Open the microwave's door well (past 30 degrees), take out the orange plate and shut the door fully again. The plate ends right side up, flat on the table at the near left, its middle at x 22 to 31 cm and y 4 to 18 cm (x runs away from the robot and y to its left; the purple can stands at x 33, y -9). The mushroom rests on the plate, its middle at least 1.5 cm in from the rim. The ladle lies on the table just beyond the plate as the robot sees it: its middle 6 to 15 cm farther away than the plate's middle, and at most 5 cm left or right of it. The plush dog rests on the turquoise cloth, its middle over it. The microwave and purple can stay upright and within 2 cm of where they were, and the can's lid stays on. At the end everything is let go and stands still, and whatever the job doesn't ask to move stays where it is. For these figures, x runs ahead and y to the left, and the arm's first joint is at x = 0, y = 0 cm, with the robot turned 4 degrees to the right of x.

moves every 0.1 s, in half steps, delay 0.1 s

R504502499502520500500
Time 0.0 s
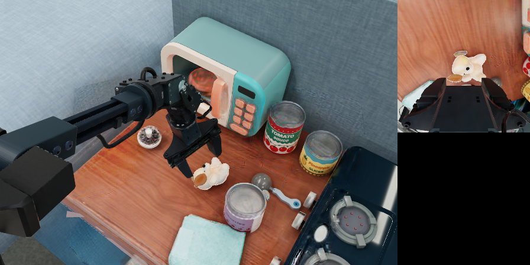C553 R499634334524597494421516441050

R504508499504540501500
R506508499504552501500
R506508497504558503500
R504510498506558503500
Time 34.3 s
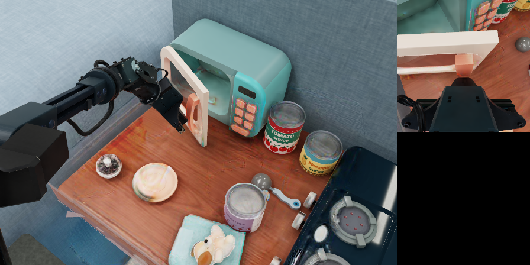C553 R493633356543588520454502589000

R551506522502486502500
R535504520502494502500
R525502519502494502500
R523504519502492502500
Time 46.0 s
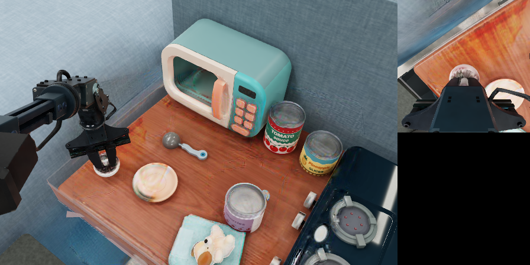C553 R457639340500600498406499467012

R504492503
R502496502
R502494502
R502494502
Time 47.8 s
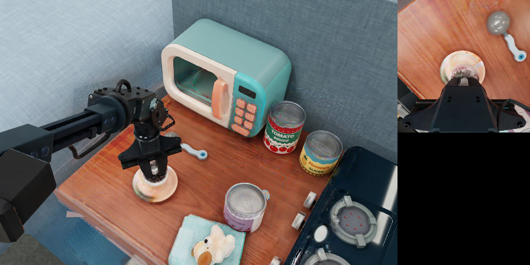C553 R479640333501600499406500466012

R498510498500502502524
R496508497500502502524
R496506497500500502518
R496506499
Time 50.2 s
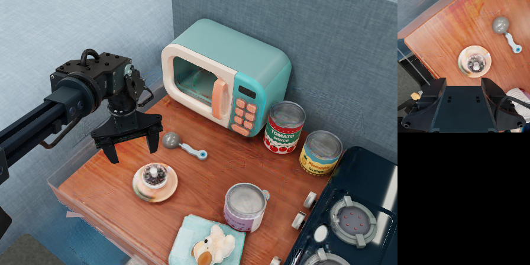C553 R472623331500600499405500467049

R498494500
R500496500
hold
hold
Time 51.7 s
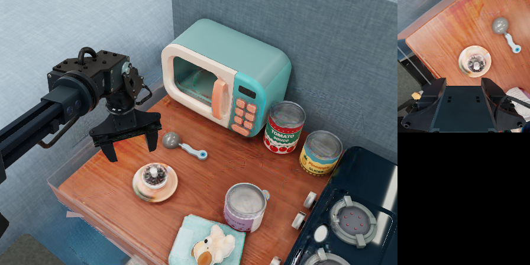C553 R472622331500600500405500468049

done
